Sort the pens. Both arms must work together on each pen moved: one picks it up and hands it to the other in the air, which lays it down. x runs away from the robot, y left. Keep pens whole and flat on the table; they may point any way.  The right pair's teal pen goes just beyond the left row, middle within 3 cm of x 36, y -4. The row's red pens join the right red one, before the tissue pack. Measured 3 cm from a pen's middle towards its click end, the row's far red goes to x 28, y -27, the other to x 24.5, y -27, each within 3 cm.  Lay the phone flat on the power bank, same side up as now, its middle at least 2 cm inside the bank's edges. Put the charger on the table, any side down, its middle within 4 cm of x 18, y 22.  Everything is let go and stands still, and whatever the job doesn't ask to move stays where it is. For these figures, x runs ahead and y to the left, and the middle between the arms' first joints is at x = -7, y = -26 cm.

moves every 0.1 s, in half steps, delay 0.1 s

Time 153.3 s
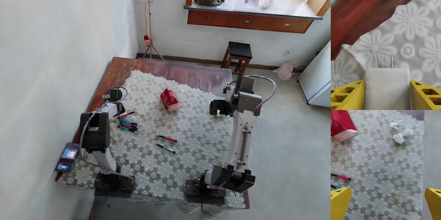C556 R573666364505588547600497495094 L425730399472584546585500553049

L452474468507500501490
L437478453507498501490
L453474472507500501490
L455474471507502501490
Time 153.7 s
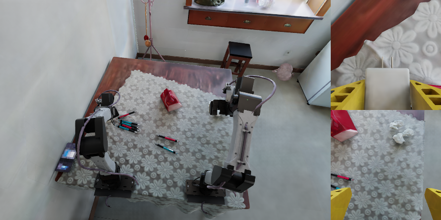C556 R573666364505588547600497495094 L417730391470584545583500556049

L449476467506502500490
L435478454504500500490
L456476473507502501490
L459476474507504501490
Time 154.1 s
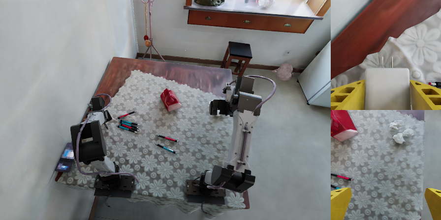C556 R573666364505588547600497495094 L408730384468585543581501559049

L454480467507504501490
L437480455507500501490
L455478471508502503490
L459480474508504503490
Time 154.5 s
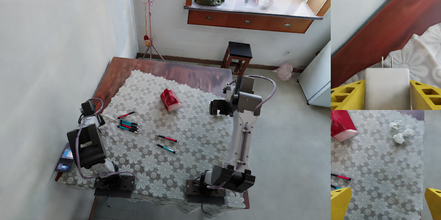C556 R573666364505588547600497495094 L399731376467585541579501561049

L452482468507504501490
L439484458505502502490
L446498464506504504490
L459508476506506504490
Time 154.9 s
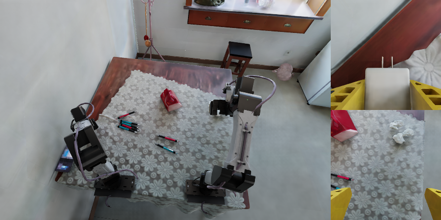C556 R573666364505588547600497495094 L391732369466585540577501564049

L470514480505508502490
L479514487503506501490
L489520494502506499490
L496522500502506499490
